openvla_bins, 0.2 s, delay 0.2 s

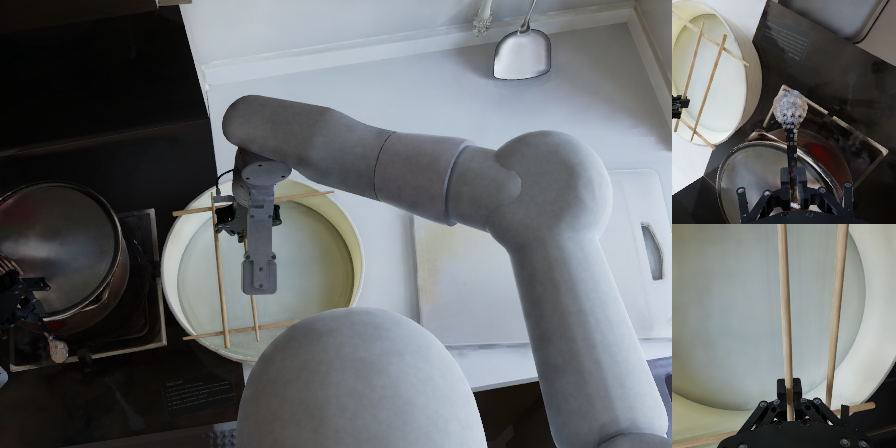R -130 14 1196, -17 43 89, -97 7 -22, 5. L -378 107 1036, 45 23 86, -67 72 16, 7. Camera 1196, 0 -42 -91

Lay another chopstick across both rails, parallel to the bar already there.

128 127 129 128 128 129 65 128 128 128 128 128 128 0
